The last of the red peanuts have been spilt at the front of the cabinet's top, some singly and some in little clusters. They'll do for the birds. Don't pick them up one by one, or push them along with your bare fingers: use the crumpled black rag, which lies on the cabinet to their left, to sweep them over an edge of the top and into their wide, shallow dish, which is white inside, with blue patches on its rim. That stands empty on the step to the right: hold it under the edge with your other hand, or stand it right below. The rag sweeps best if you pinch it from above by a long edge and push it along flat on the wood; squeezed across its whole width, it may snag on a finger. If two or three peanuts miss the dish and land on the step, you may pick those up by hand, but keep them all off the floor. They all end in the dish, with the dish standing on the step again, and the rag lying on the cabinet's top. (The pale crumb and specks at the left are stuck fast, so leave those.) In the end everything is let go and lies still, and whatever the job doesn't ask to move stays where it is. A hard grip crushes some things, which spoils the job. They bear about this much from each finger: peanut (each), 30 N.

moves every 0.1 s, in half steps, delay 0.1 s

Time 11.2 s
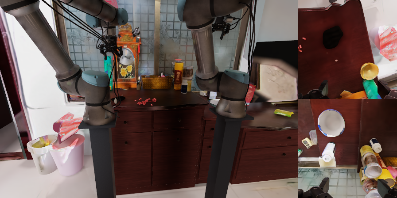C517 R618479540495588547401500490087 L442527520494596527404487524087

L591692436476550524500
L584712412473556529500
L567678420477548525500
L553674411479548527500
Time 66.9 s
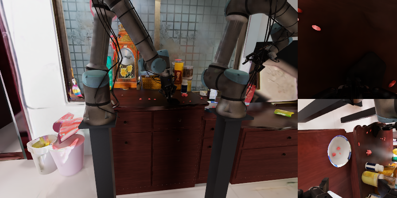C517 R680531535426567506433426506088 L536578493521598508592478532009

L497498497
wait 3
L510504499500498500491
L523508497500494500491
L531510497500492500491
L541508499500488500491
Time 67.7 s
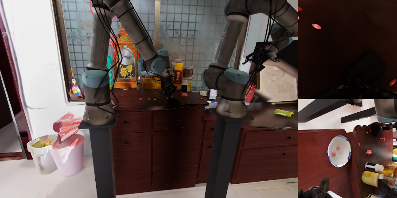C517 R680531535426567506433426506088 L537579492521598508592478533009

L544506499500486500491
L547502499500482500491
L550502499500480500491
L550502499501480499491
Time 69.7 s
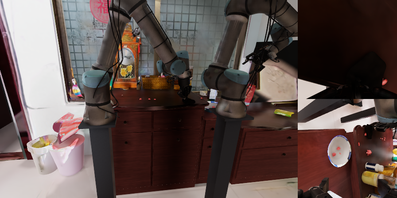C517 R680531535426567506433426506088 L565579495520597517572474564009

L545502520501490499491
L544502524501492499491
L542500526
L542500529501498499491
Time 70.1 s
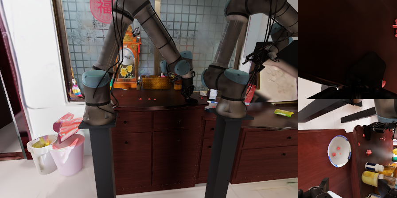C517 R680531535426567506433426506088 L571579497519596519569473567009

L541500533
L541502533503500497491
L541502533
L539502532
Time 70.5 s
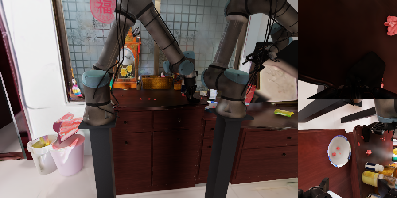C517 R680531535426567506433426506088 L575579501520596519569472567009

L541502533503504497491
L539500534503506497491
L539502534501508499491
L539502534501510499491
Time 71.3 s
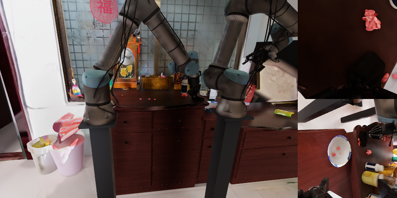C517 R680531535426567506433426506088 L585579508523595519572470562009

L539502532501510499491
L539502532501510499491
L539502532501510499491
L541502530501510499491
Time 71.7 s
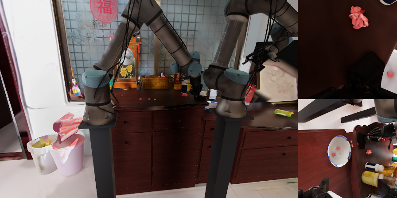C517 R680531535426567506433426506088 L590579512525595519575469558009

L541502530503510497491
L531502523501508499491
L531502523501508499491
L534502523501508499491
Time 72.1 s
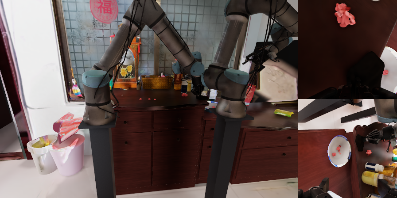C517 R680531535426567506433426506088 L594579515526595519577468555009

L537502526500508500491
L539502526500508500491
L541502527500508500491
L532502522500506500491
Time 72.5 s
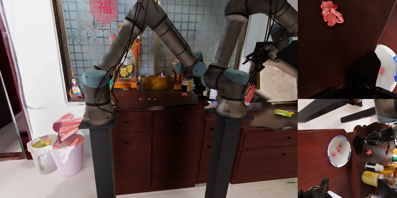C517 R680531535426567506433426506088 L598579517527595518579468552009

L513500510
L493500499500498500491
L476498490500494500491
L466498483499492501491
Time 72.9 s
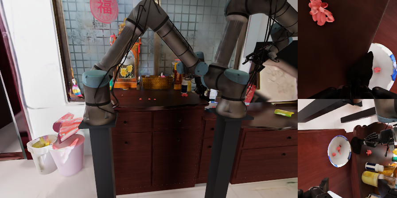C517 R680531535426567506433426506088 L600579518527595517579468552009

L462494478500490500491
L461494477499490501491
L459494476500490500491
L459494476499490501491
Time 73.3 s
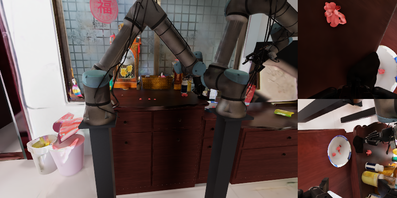C517 R680531535426567506433426506088 L595579515526595518577468555009

L458496474499490501491
L459498473500490503491
L461498471500488503491
L461500471500488503491
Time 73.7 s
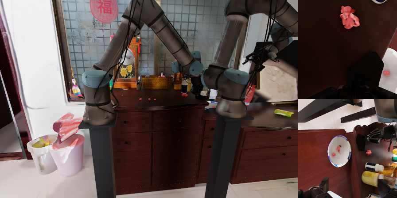C517 R680531535426567506433426506088 L590578512524595519575469558009

L461500471499488501491
L461500471499488501491
L461500471499488501491
L462498470499488501491
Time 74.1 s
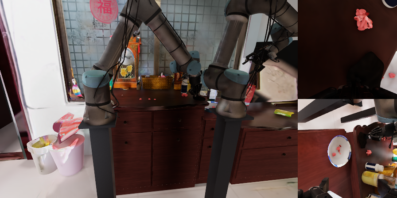C517 R680531535426567506433426506088 L585578509523595519573470562009

L462498470499490501491
L461498471499492501491
L461500471499494501491
L461500471
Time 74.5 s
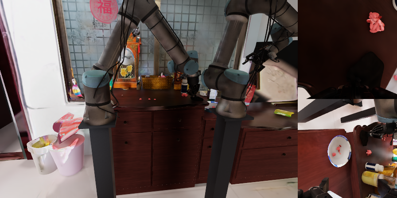C517 R680531535426567506433426506088 L580578505521596520570471565009

L461500471
L461500471499496501491
L459500473
L462500473
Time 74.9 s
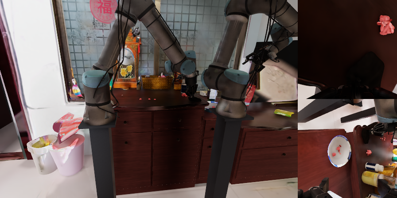C517 R680531535426567506433426506088 L576578501520596519570472566009

L459500478
L458500483499502501491
L455498485
L453498490497506503491
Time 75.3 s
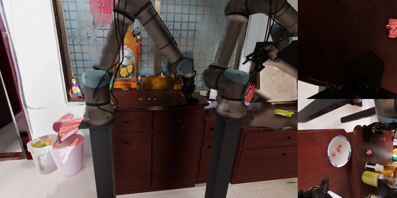C517 R680531535426567506433426506088 L571578499520596519570473566009

L453500490497506503491
L452500491497508503491
L451500492497508503491
L452500494499508501491
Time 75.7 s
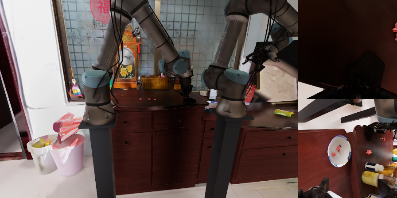C517 R680531535426567506433426506088 L565578497519597517572474565009

L452500494499508501491
L452500494499508501491
L451500495499508501491
L451500495499508501491
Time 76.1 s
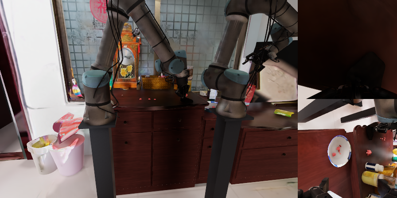C517 R680531535426567506433426506088 L559578496519597516574475562009

L451500495499508501491
L451500495499508501491
L449500497497508503491
L452500497497508503491
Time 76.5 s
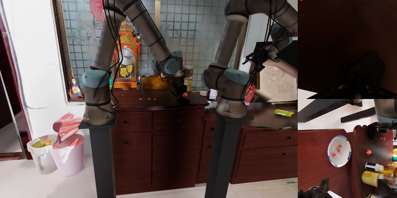C517 R680531535426567506433426506088 L553578495519597514577476560009

L452500497499508501491
L451500495500508503491
L451500495501508501491
L451498495500508500491
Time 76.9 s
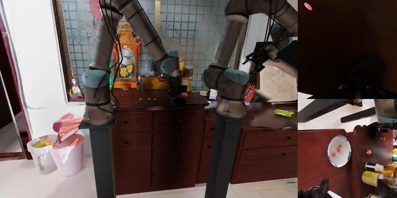C517 R680531535426567506433426506088 L547578495518597513579477557009

L451500495500508500491
L451500495500508500491
L451500495500508500491
L452500497500506500491
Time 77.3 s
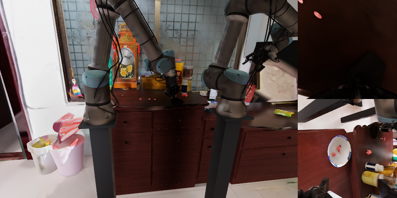C517 R680531535426567506433426506088 L541578494519597513581477554009

L452500497500506500491
L452500497500506500491
L451500495500506500491
L451500495500506500491
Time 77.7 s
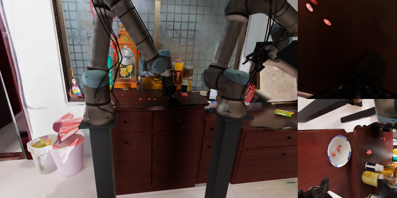C517 R680531535426567506433426506088 L536578493519597512583478552009

L451500495500506500491
L451500495500506500491
L451500495500506500491
L452500494500506500491
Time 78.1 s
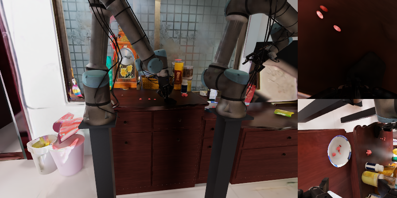C517 R680531535426567506433426506088 L529578493519597511584478549009

L452500494500506500491
L452500494500506500491
L452500494500506500491
L451500495500506500491
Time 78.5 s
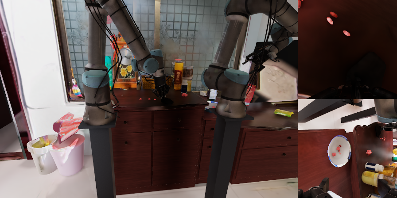C517 R680531535426567506433426506088 L523578492519597511585478547009

L451498495500506500491
L451498495500506500491
L451500495500506500491
L452500497500506500491
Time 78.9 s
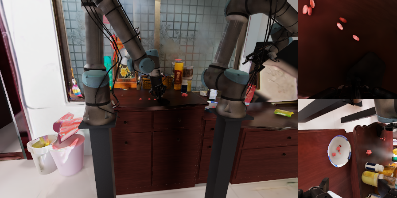C517 R680531535426567506433426506088 L518578491520598510587478545009

L452500497500506500491
L452500497
L451500495500506500491
L451500495
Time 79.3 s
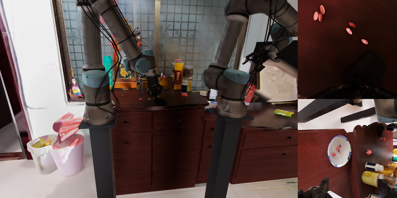C517 R680531535426567506433426506088 L511578490520598510588478542009

L451500495500506500491
L451500495
L451500495500506500491
L452500497
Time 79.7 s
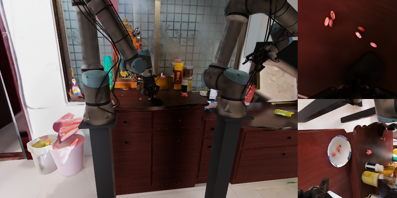C517 R680531535426567506433426506088 L506578490520598509589478540009

L451500498500506500491
L451500498
L449500499
L448500498500504500491
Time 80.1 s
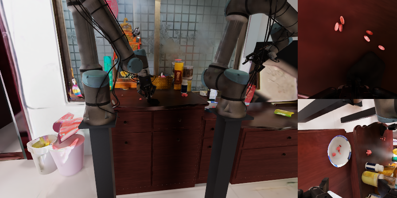C517 R680531535426567506433426506088 L501578489520597509590478538009

L448500498
L448502498500506500491
L451502498
L451502498
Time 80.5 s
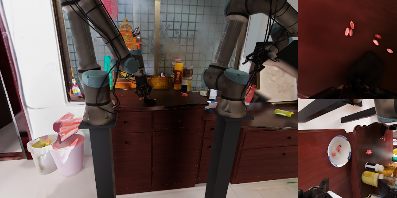C517 R680531535426567506433426506088 L494578489521597509590478537009

L450500501500504500491
L450500501500504500491
L449500502
L450500504500506500491
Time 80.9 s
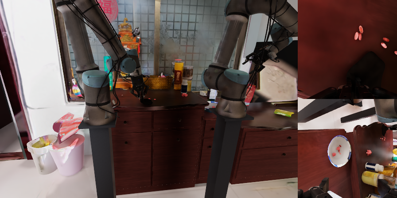C517 R680531535426567506433426506088 L489578489521597508591478535009

L449500505
L449500505
L449502505500504500491
L449502505
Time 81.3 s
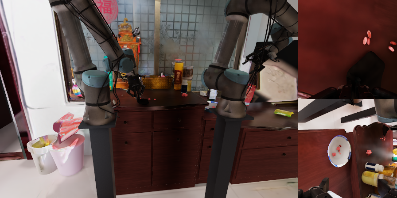C517 R680531535426567506433426506088 L482578490521597508592477533009

L450502507500504500491
L452500511
L452500514500506500491
L453500518
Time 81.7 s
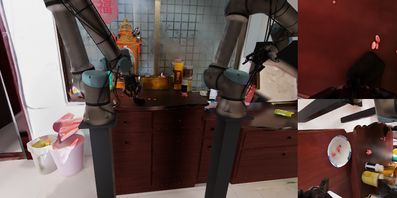C517 R680531535426567506433426506088 L476578491521597507592477531009

L453500518
L453500521500504500491
L455500522
L456500521500504500491
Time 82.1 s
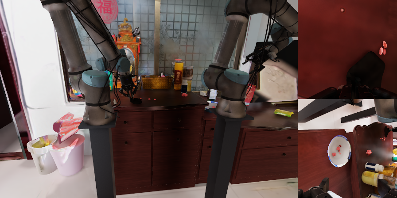C517 R680531535426567506433426506088 L471578492521597507593477529009

L460500525
L464500529500504500491
L467500535
L470500538500504500491
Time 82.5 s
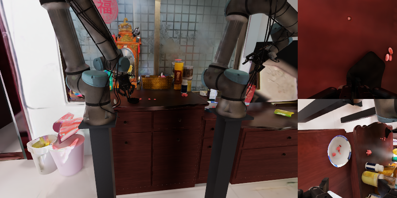C517 R680531535426567506433426506088 L466578495522597507593477528009

L470500541
L471500542500504500491
L473500538
L481502541
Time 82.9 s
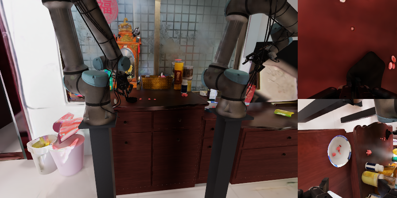C517 R680531535426567506433426506088 L463578500522597506594477526009

L488504542500504500491
L495506547
L500506542
L514506534
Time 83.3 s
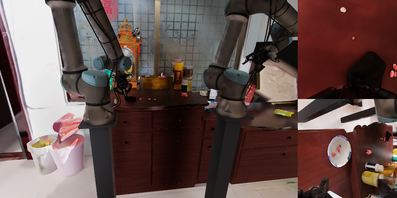C517 R680531535426567506433426506088 L461579505522597506594477525009

L525504523
L535502516
L544500510
L547500508500498500491
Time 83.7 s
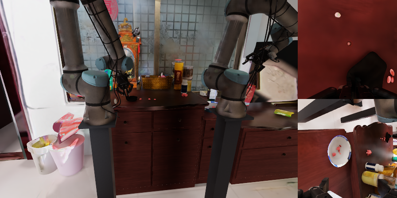C517 R680531535426567506433426506088 L464579507522597506594477525009

L549500508
L551500506
L544500505
L544500505500496500491
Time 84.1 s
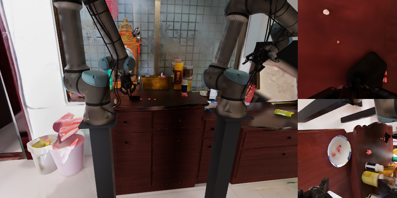C517 R680531535426567506433426506088 L470579508522597506594477525009

L544500502500492500491
L545500500500490500491
L548500500500490500491
L550500499500490500491
